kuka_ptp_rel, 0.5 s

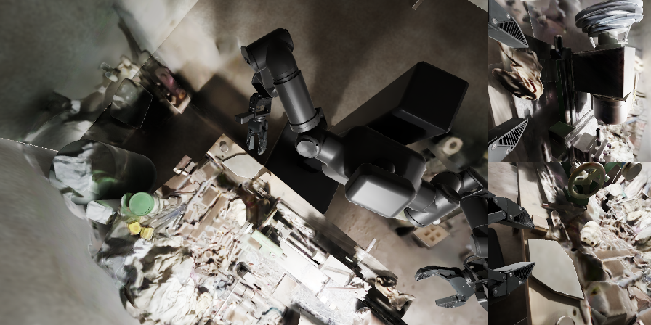R joints 141 -47 -35 -134 -84 -42 33, 65 -382 80, 72 34 -61, -11 -81 -57, 58. L joints 43 29 83 -148 39 68 -62, 262 445 232, 74 -30 -60, -37 -93 1, 108. Camera 278 -325 1176, -12 -6 -99, -49 87 1

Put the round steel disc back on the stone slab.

R: PTP_REL {A1 14.79, A2 9.13, A3 -20.38, A4 -8.76, A5 9.88, A6 9.43, A7 -12.56}
R: GRIP(57.5)
